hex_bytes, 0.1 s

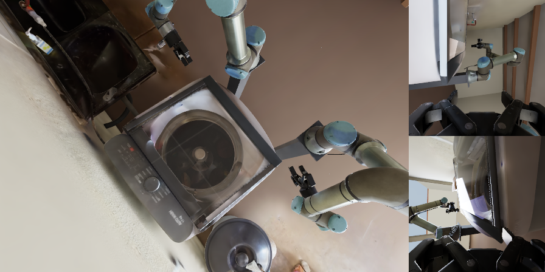R -80 1090 582, 54 42 -73, -29 91 30, 87. L 453 1140 57, -43 -5 90, 13 -99 1, 88. Camera 1806, 0 98 18, 100 0 0

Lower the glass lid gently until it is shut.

done
